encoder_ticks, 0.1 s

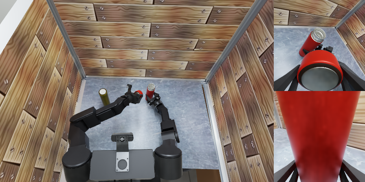R joints -32 14 14 -35 -6 29 -28, 615 -198 89, 88 47 0, 47 -88 -1, 66. L joints 51 -16 -68 98 80 40 -26, 498 -89 275, 57 -67 -47, -47 -74 47, 67. Camera -93 -45 1311, 52 -3 -86, -3 -100 1
1687,2202,2209,1654,1974,2375,1726,66,2627,1868,1277,3165,2955,2500,1756,67

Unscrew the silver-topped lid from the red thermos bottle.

1680,2202,2212,1664,1979,2374,1722,100,2580,1849,1284,3159,2928,2394,1843,26
